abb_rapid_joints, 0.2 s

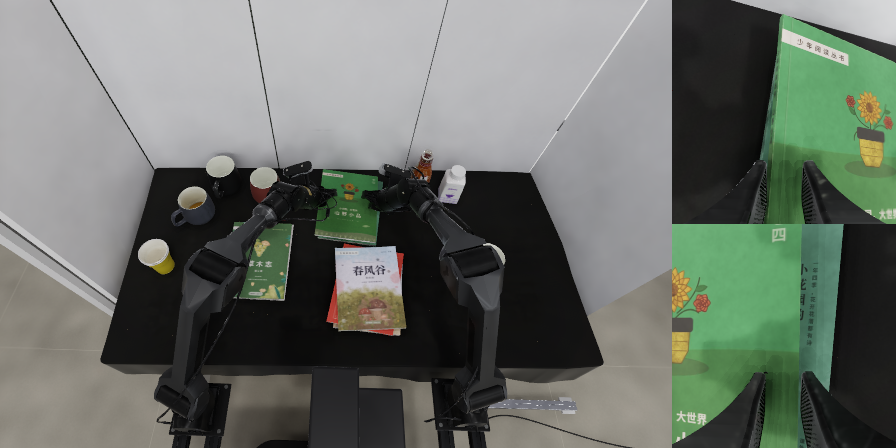R joints 15 123 -96 17 39 14, 504 -132 57, 41 30 -86, -9 -93 -37, 19. L joints -26 128 -105 -6 33 -27, 517 26 74, 52 -34 -78, -3 -92 38, 20. Camera -117 3 970, 52 -2 -85, -2 -100 1
T_ROB_R: MoveAbsJ [15.5,123.3,-96.0,16.7,39.5,14.2], vmax, fine, tool0;
T_ROB_R: g_MoveTo 18.6;
T_ROB_L: MoveAbsJ [-26.2,128.1,-105.0,-6.3,32.8,-27.1], vmax, fine, tool0;
T_ROB_L: g_MoveTo 19.7;

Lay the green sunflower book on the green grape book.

T_ROB_R: MoveAbsJ [19.7,115.1,-87.7,17.2,35.8,16.6], vmax, fine, tool0;
T_ROB_R: g_MoveTo 17.9;
T_ROB_L: MoveAbsJ [-28.9,118.6,-92.7,-6.1,27.7,-28.1], vmax, fine, tool0;
T_ROB_L: g_MoveTo 18.6;
